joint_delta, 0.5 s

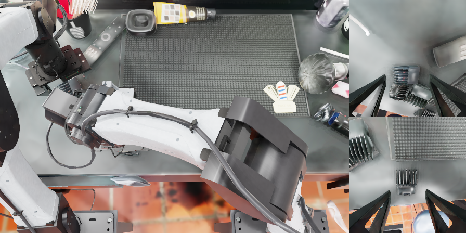R joints 65 117 87 -59 11 65, 194 107 51, 19 -6 -98, -1 -100 6, 73. L joints 5 111 74 -53 -1 -26, 344 266 26, -1 2 -100, 52 -86 -2, 87. Camera 7 3 701, 34 -1 -94, -1 -100 1

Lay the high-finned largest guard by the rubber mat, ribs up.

R499483530484499499501 L501504478509505506501
